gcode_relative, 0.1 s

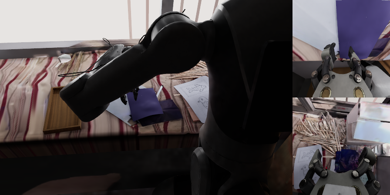R 455 -238 215, 79 13 -59, 17 -99 0, 121. L 284 367 55, 1 -10 -99, 16 -98 10, 38. Camera -444 343 795, 71 -5 -71, -7 -100 0

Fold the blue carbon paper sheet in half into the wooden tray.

T2 G91 G1 X0.3 Y-0.8 Z-0.1 A-0.1 B0.0 C0.0 S37.6
